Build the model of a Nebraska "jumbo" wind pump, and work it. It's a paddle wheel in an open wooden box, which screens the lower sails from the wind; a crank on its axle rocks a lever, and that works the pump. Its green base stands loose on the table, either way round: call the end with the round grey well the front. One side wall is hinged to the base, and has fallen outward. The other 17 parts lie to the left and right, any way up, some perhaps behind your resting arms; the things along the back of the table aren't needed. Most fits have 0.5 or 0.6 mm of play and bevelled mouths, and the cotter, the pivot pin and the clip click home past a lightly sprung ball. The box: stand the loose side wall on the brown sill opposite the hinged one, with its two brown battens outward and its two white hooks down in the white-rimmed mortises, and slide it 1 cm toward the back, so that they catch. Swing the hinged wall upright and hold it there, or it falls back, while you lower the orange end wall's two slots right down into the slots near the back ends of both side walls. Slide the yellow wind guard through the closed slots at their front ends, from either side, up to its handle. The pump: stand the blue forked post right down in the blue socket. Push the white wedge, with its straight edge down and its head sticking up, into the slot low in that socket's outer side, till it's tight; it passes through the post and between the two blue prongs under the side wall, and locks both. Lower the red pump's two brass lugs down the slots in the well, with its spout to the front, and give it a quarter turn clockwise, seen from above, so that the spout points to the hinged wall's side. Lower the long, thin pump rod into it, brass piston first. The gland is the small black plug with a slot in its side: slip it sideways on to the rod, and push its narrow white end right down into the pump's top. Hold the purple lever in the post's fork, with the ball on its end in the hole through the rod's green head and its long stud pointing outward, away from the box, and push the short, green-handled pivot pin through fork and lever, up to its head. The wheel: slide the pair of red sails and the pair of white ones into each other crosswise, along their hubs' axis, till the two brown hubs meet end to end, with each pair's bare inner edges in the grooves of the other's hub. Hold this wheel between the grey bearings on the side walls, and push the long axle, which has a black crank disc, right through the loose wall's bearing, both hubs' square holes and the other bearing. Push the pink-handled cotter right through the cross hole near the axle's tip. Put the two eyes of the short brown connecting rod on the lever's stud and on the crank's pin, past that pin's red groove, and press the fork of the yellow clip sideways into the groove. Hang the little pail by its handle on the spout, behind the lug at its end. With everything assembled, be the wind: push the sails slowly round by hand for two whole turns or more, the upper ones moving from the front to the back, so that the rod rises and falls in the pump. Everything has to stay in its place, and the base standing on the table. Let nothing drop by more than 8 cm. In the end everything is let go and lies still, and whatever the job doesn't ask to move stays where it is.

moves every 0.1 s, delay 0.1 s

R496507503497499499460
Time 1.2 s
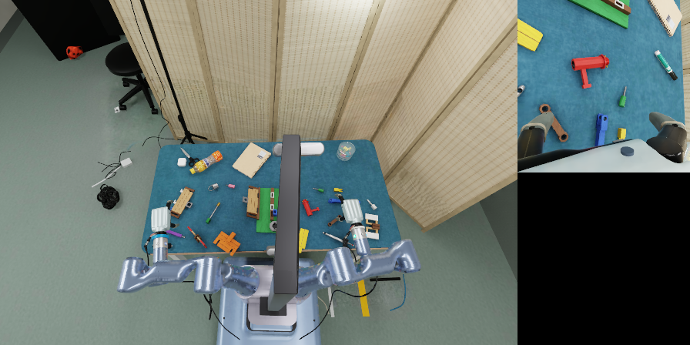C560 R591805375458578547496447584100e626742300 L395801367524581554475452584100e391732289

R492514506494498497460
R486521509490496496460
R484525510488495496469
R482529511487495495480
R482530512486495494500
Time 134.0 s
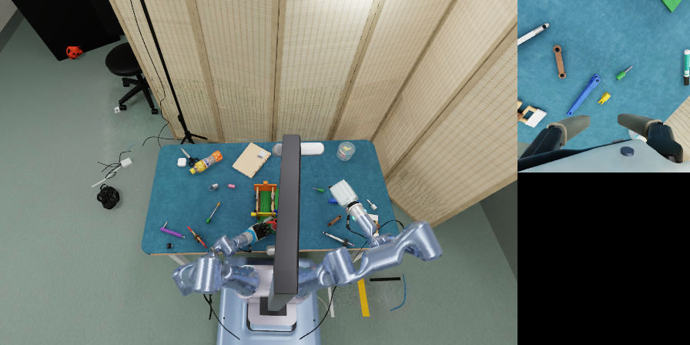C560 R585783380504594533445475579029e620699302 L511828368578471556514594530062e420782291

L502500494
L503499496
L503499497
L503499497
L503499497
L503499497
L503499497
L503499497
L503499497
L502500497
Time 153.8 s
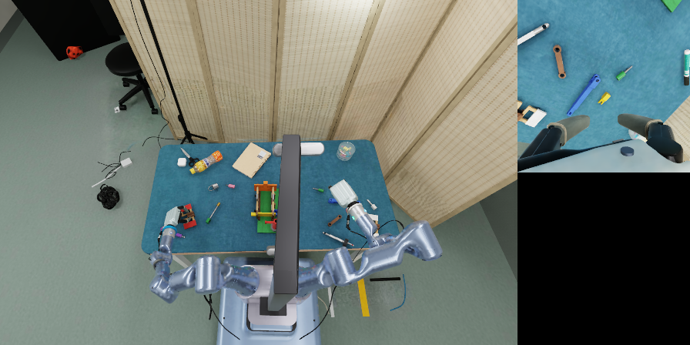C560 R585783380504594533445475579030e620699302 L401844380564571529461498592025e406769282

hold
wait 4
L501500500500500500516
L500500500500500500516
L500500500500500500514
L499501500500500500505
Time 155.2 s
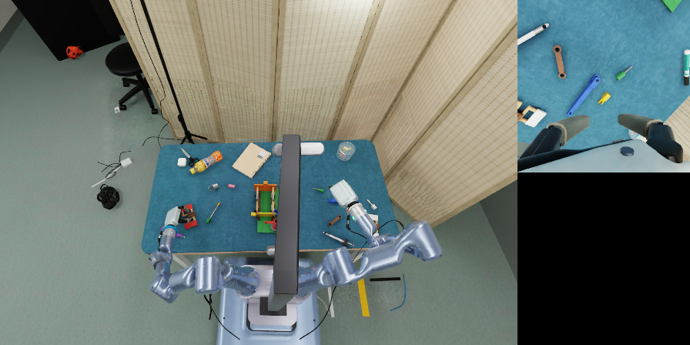C560 R585783380504594533445475579030e620699302 L401844380565570529461498592030e406769281

L484485494
L481482492
L486487495
L494495498
hold
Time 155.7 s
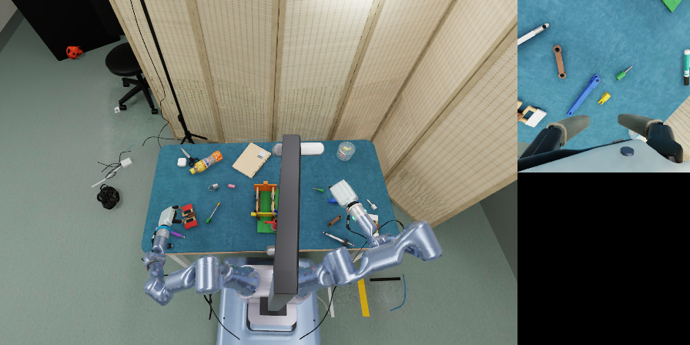C560 R585783380504594533445475579030e620699302 L396838378565571528462498592030e403764279

hold
L498500499
L498500499
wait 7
L503488503498498498540
L505476506495497495540
L508464510493495493529
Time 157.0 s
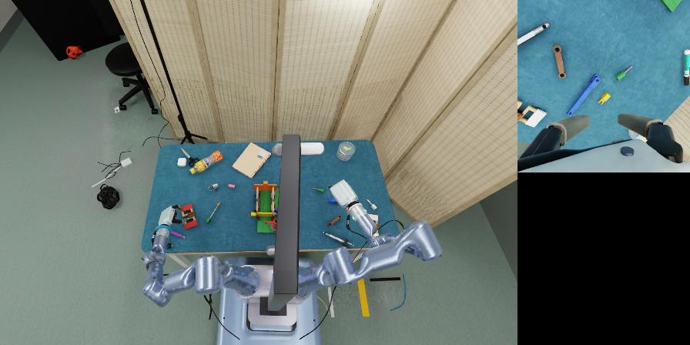C560 R585783380504594533445475579030e620699302 L397833379567568528459502591064e400759279

L508460511490493492513
L511462512489492491508
L511467512488491492505
L514475511487491492500
L515480510487491492500
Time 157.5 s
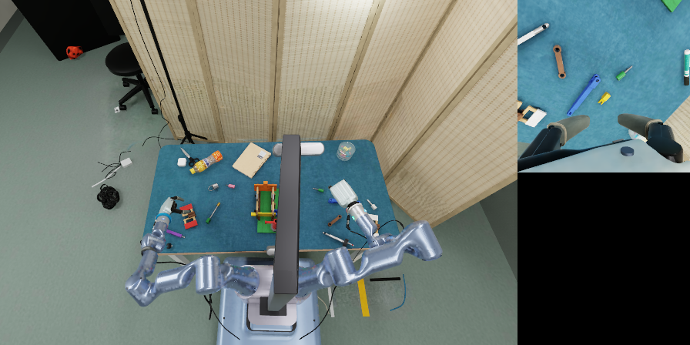C560 R585783380504594533445475579030e620699302 L402817385575561528448528581073e394743280

L515489508487490494500
L515495506487490494500
L516500505488489494500
L515503503488488496500
L516507500487488497500e502493529
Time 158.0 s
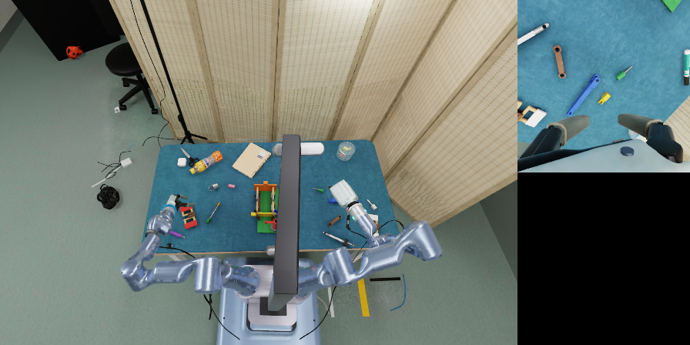C560 R585783380504594533445475579030e620699302 L408814387576557530438549562073e392735290

L517509499487489497500e503493532
L513509497487489500500
L512509495488487501500
L511509492488487502500
L511509489488487503500
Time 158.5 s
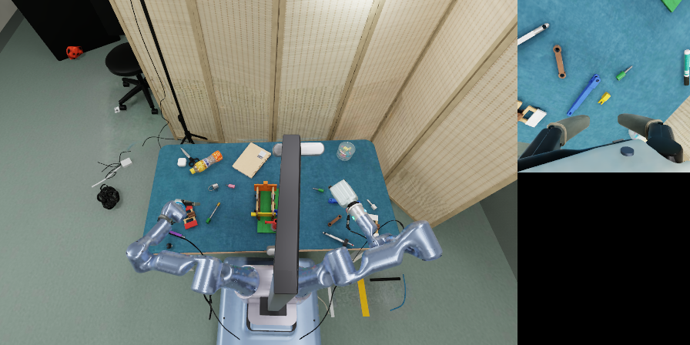C560 R585783380504594533445475579030e620699302 L413819385569563537427562529074e394734306

L508505488490487505500
L506503487490488506500
L503500486491488508500e515494531
L501498486492487510500e517494531
L498496486493489512500
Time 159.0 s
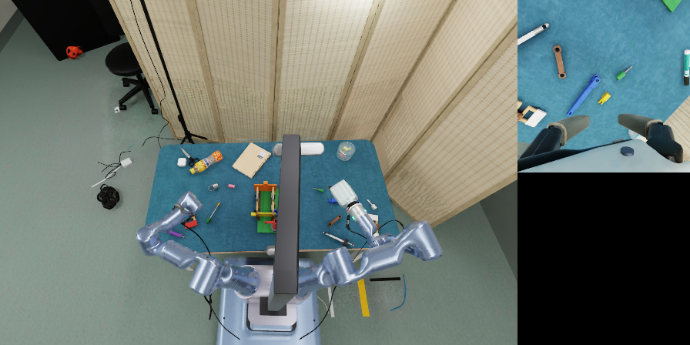C560 R585783380504594533445475579030e620699302 L414821378550576541417556499074e400734319

L497496487494489512500
L494498486495490513500
L494499486496490514500
L493503487497491516500
L493506489498492516500
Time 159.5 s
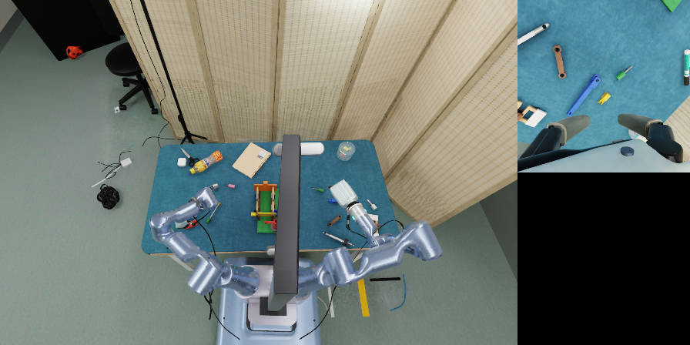C560 R585783380504594533445475579030e620699302 L410820372525587543410537478074e408736330

L493513491499493516500
L493517492500494517500e533519521
L497520493501496514500e532516518
L500518497501498510500
L500515498501499508500
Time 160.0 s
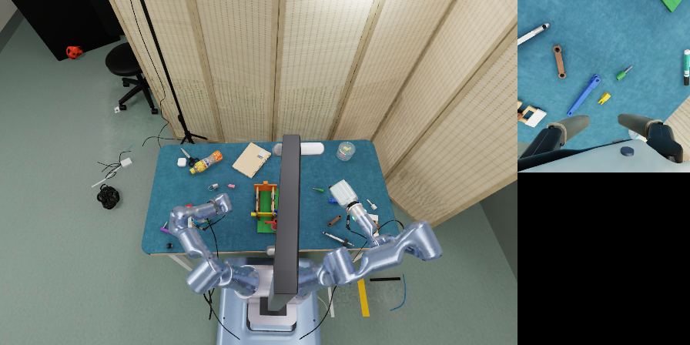C560 R585783380504594533445475579030e620699302 L405826367495589545407512466074e421745340

L500511499501499506500
L501509499500499505500
L501508500501500504500e515503506
L501508500501500503500e514502506
L502508500500500503500
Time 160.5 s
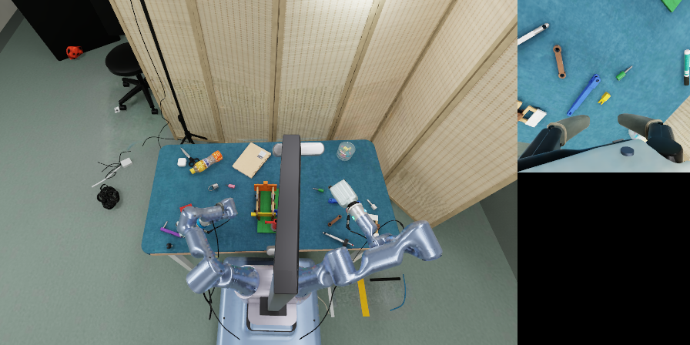C560 R585783380504594533445475579030e620699302 L404832366485587546407503463074e428751342

L501508500501500503500
L502506500
L502503501
L502501501e505499503
L502500501
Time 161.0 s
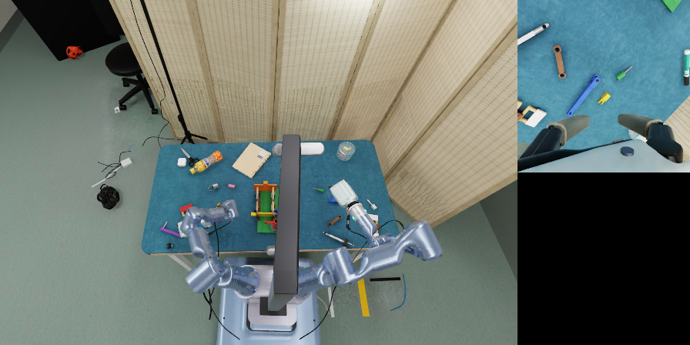C560 R585783380504594533445475579030e620699302 L404834366482587547407501463074e431753342

L502500501
L501499502
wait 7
L500510501
L500518501
L501521501
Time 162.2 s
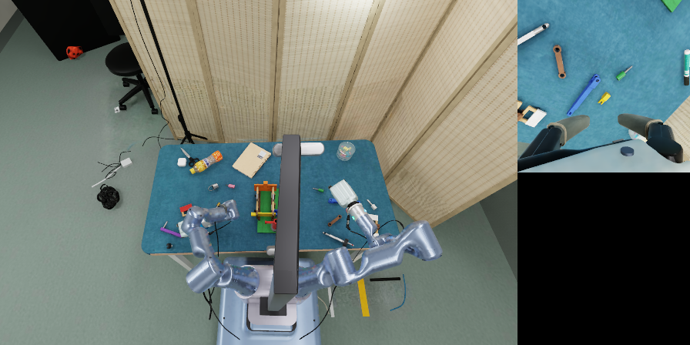C560 R585783380504594533445475579030e620699302 L404836367482586547407501463074e432754343

L500517500
L500509500
L499507501
L498507503
L499508503
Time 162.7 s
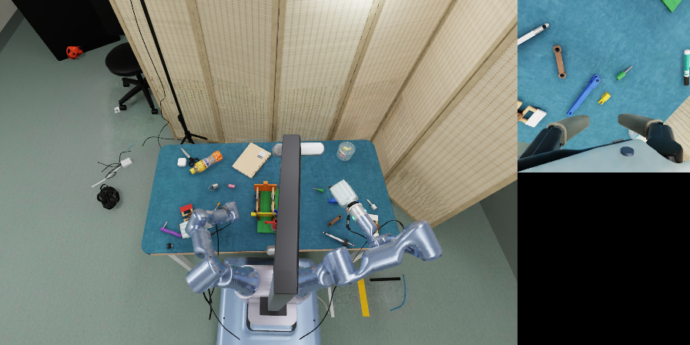C560 R585783380504594533445475579030e620699302 L404842367482587547407501463074e435758342

L499507503
L499507503
L499507504
L500505503
L500502501500500501460
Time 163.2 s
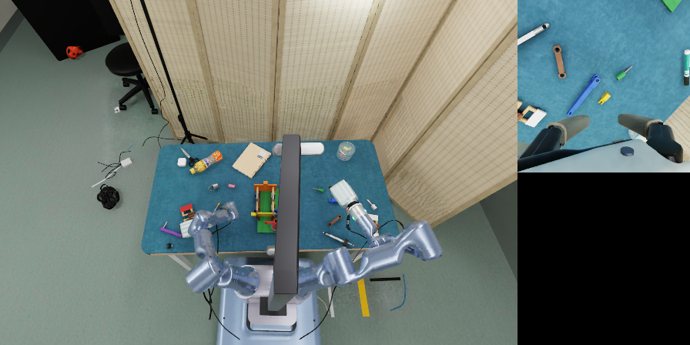C560 R585783380504594533445475579030e620699302 L404846369482587547407501463074e438760341

L500501500500500501460
L500500500500500501460
L500500500500500500460
L500500500500500500460
hold
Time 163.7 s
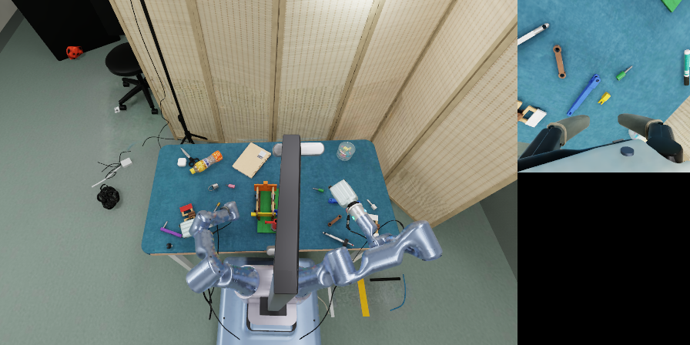C560 R585783380504594533445475579030e620699302 L404846369482586547407500463065e438760341

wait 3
L500494500
L500488500
L499479500
L498473500
L498481500
L498492501
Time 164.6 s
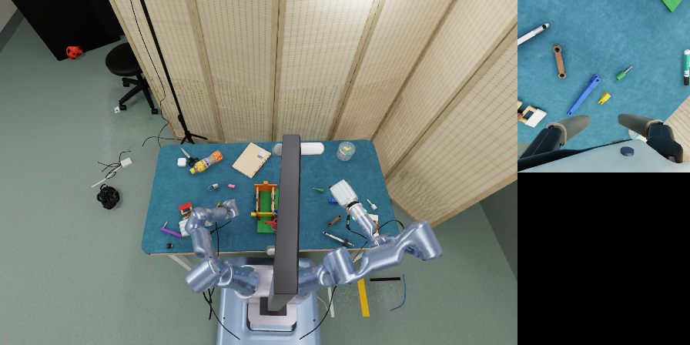C560 R585783380504594533445475579030e620699301 L404837369481586547407500463065e435755343

hold
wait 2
R509507498498503502509 L506497501499497497490
R518514495497506504509 L512494501499494494490
R527521492496508504507 L515490504500492492490
R528523491496509505500 L516489503500491491490
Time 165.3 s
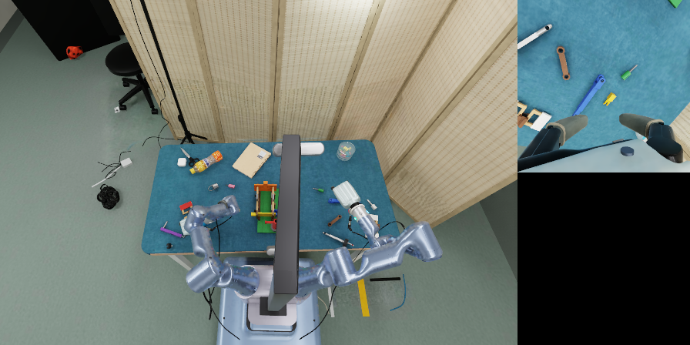C560 R590786379502595530450475583034e621701301 L407836369485588545409505458065e434753344

R524519492496507504500 L514490504500492493490
R524519492496507505500 L514490503500492493490
R527521492496508505500 L516490503500491491490
R528522491496509504500 L516490503500491491490
R527522491496509504500 L515490504500491492490
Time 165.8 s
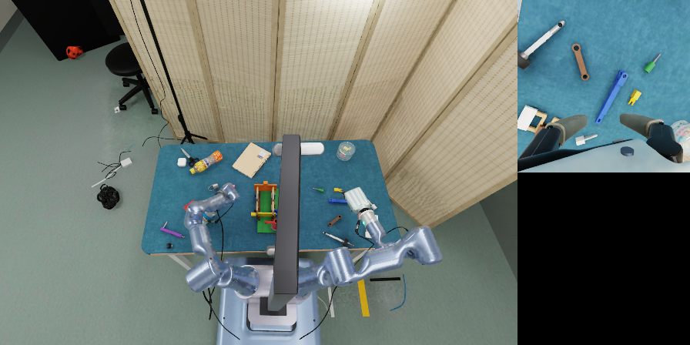C560 R603796376498597523464478591035e623707299 L416832371492590543418519446065e434747346

R528522491496509505500 L517490503499490491490e504485505
R528522491496509505500 L516490503500490491490e504484505
R527522491495509505500 L516489505501491491490
R527523490495509505500 L516490504500491491490
R528523490496509504500e504514492 L516490504499491492490
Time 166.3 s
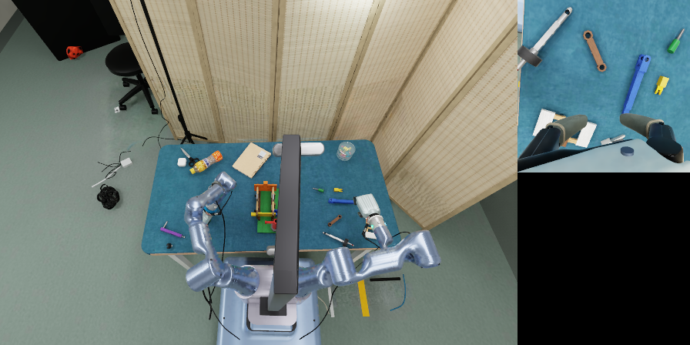C560 R616806372492598517481482596035e626713298 L424827372500591541432531433065e435741348

R528523490495509505500e504515491 L517490503499491492490
R528523491495509506500 L518490503500491491490
R527521492496508504500 L517491502500491491490
R526522491496508504500 L516491503499491491490
R527523490495509505500 L517490503499491491490
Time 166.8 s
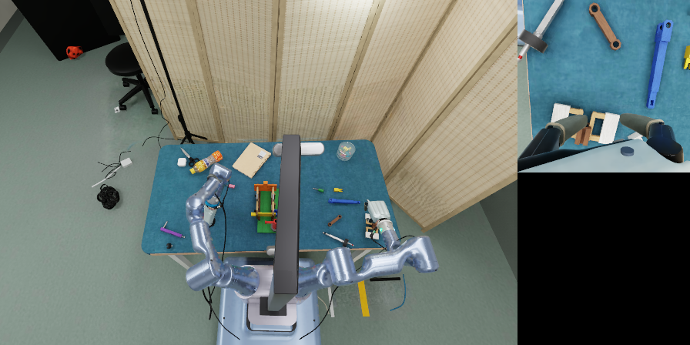C560 R631817369485598511497488599035e627720296 L433823374509591541449539424065e436738349

R527523490495508504500 L516490503500491491490
R527523491496508504500 L518490502499490490490
R527523491496508505500 L519489502499489490490e505491502
R521519492496506504500 L517491502499491492490e504492502
R518516493496505502500 L518490504500491491490
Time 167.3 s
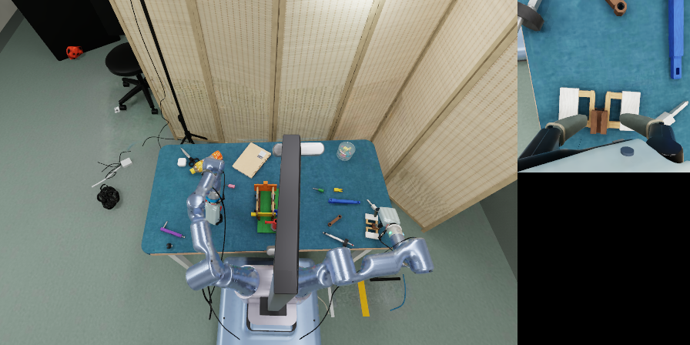C560 R645827364477597507513496599035e628727296 L443818375517589542469546416065e437735349

R517516495497506503500 L522488504499488488490
R511511496498504502500 L526487504499487486490
R503505498 L525487503499486487490
L526487503499487486490
L524487503498487486490
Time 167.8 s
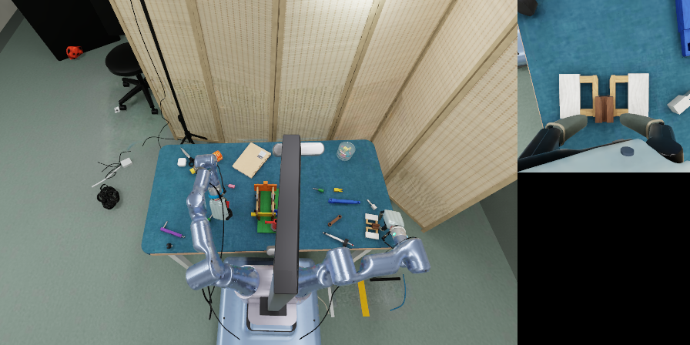C560 R650832363475597505520500598035e628731297 L455812378527584546497549413065e437734349

L524487503498486486490
L525487502498486486490e481500494
L524487503499487486490
L523488504500487486490
L524488504500487486490
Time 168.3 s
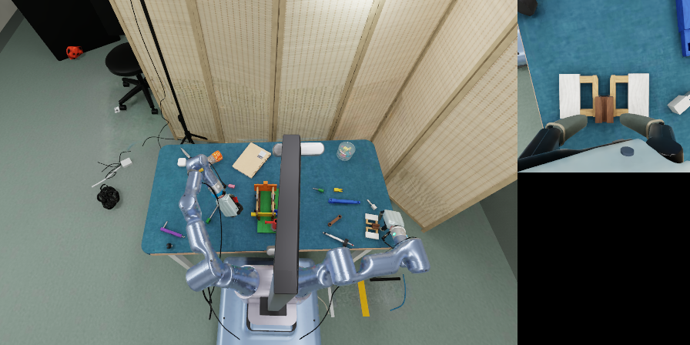C560 R650832363475597505520500598035e628731297 L468805380535578552530544415065e430735347

L525487504499487486490
L525487504499487486490
L525488504499487486490
L524488503499487486490
L525488503499487486490
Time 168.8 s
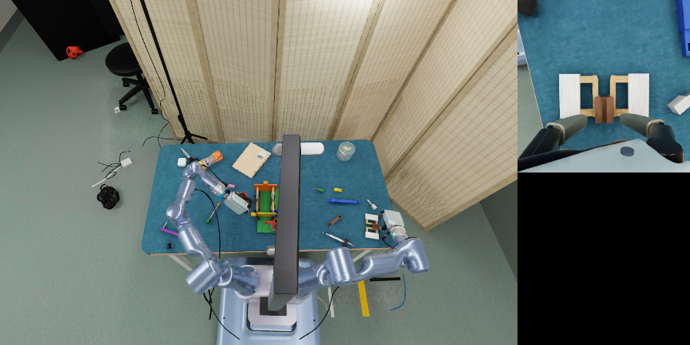C560 R650832363475597505519500598035e628731297 L481799382540569560558532425065e419740340

L526488503499486485490
L526488503499486485490
L525488503499487486490
L522489503499488488490
L516493502499492491490
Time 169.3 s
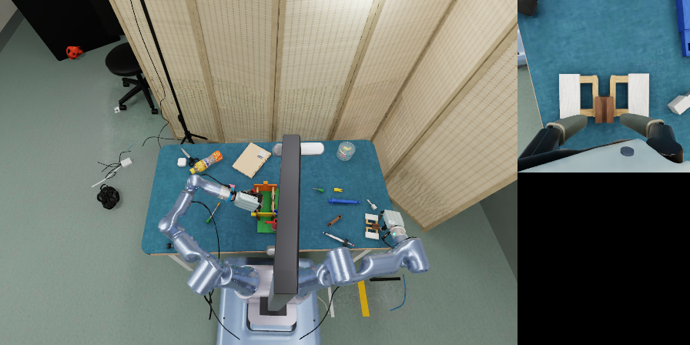C560 R650832363475597505519500598035e628731297 L494792384541560569579515440065e412749331

L513495501500493492490
L512495501499493493490
L511495500499494494490e496507492
L509495501500495495490
L505498500499497497490
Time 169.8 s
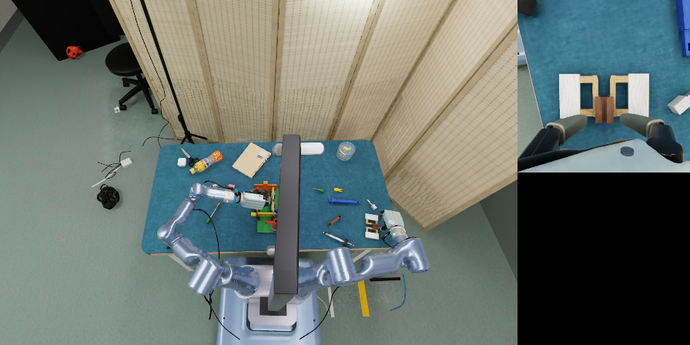C560 R650832363475597505519500598035e628731297 L501789385540555574586505450065e410754326

L504499500499497497490
L506498500499497497490
L507498500499497496490
L507497501500497496490
L504498500500498497490
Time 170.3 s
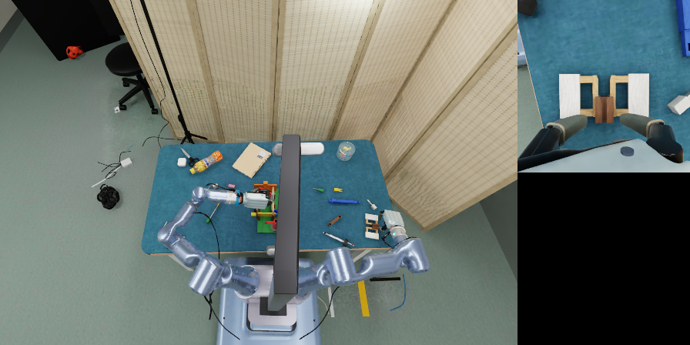C560 R650832363475597505519500598035e628732297 L503788386539553575589500454065e410756324

hold
hold
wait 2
R499510500
R499518500
R498520499
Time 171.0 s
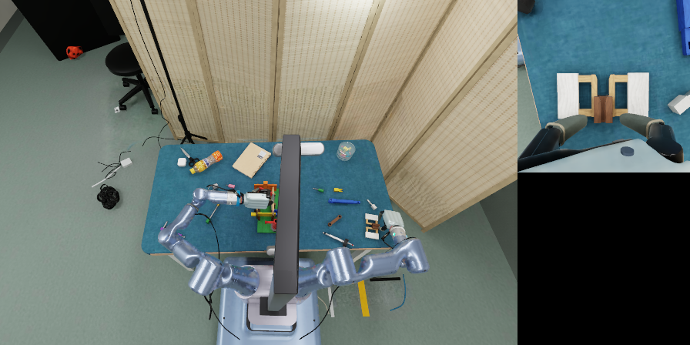C560 R650836363475597505520500598035e627734297 L504787386539553576589498455065e410758323

R498516500
R499509500
R498507500
R499507501
R498508501
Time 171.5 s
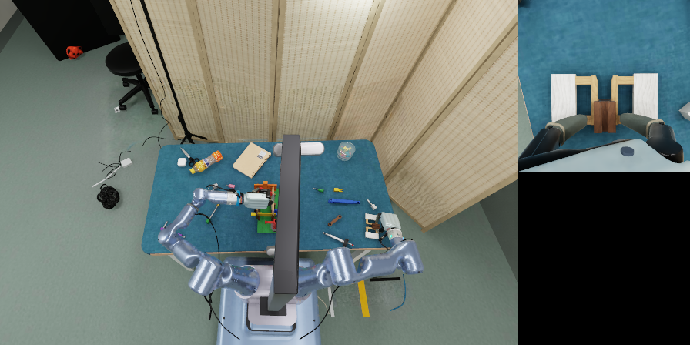C560 R649841363475597505520500598035e627740298 L504787386539553576589498455065e410758323

R498507500
R498507500
R498508500
R499506500
R499503500500500500462
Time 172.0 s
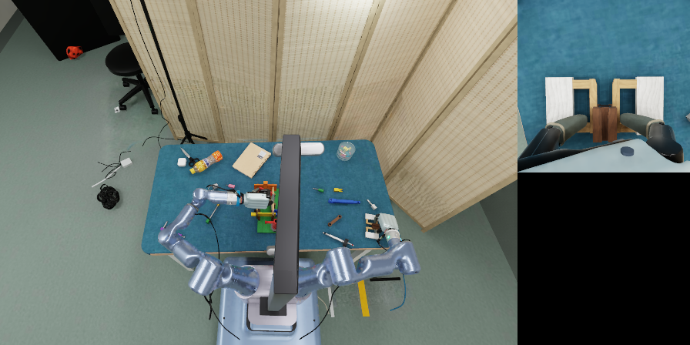C560 R648844363475597505520500598035e626743298 L504787386539553576589498455065e410758323

R500500501500500500462
R500500501500500500479
R500500500500500500479
R501500499500500500479
hold
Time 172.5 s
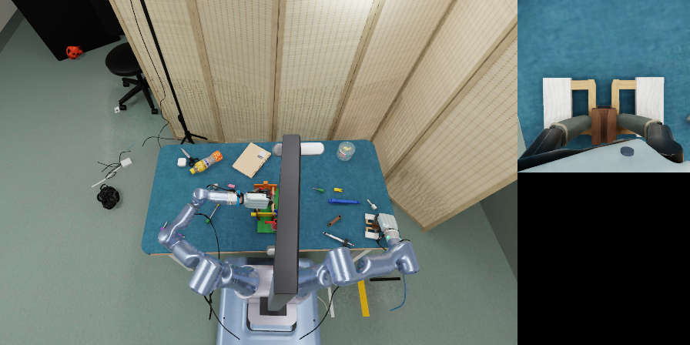C560 R648845363475597505519500598025e626744298 L504787386539553576589498455065e410758323

hold
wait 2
R500494500
R500488500
R502478500
R503472501
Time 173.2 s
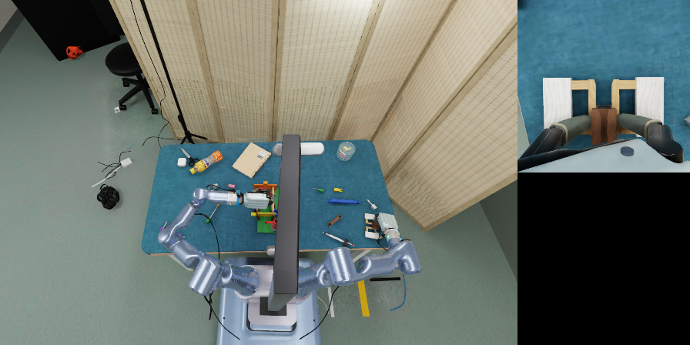C560 R647842363474597504519500598025e626741298 L504787386539553576589498455065e410758323

R503481501
R503493500
hold
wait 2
R489497502499502500490
R478494505500503500490
